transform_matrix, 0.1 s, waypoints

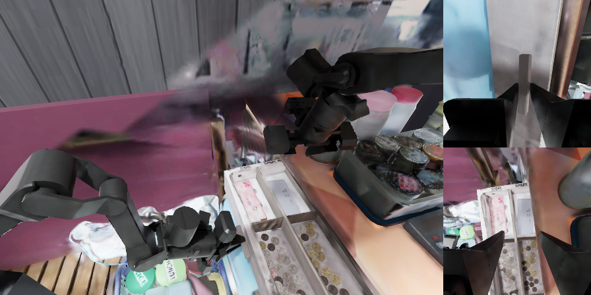R 341 -214 115, 34 8 -94, 20 -98 -1, 49. L 218 -90 -96, 33 -86 -39, 14 -36 92, 13. Camera -57 -70 454, 76 7 -64, 9 -100 0
right matrix: 0.917 0.201 0.344 0.341 0.184 -0.980 0.082 -0.214 0.353 -0.012 -0.935 0.115; gripper: 0.049
left matrix: 0.935 0.138 0.327 0.218 0.355 -0.363 -0.862 -0.090 0.000 0.922 -0.388 -0.096; gripper: 0.013

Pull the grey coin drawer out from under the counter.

right matrix: 0.921 0.217 0.323 0.341 0.201 -0.976 0.083 -0.203 0.333 -0.012 -0.943 0.107; gripper: 0.050
left matrix: 0.937 0.125 0.327 0.213 0.350 -0.332 -0.876 -0.077 0.000 0.935 -0.355 -0.094; gripper: 0.000
